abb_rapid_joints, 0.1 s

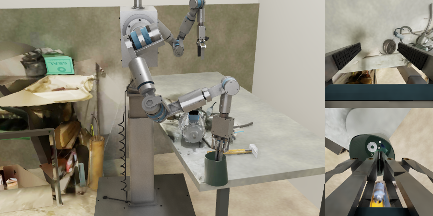R joints 113 -44 -87 -88 39 118 -50, 300 -587 81, -8 -8 -99, 69 -72 0, 2. L joints -134 -80 107 -116 -42 149 -45, 411 399 323, 3 -3 -100, 2 -100 3, 93. Torso joints 113. Base. Camera -75 -1976 857, 9 93 -34, 100 -10 0
T_ROB_R: MoveAbsJ [112.7,-44.0,-86.9,-88.4,39.1,118.2,-49.7], vmax, fine, tool0;
T_ROB_R: g_MoveTo 1.9;
T_ROB_L: MoveAbsJ [-134.5,-80.0,107.4,-115.5,-42.1,148.7,-45.5], vmax, fine, tool0;
T_ROB_L: g_MoveTo 92.5;
Set_torso [113.4];
Set_base [0.0,0.0,0.0];

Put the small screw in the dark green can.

T_ROB_R: MoveAbsJ [110.7,-44.6,-87.3,-86.8,38.5,114.7,-50.1], vmax, fine, tool0;
T_ROB_R: g_MoveTo 0.0;
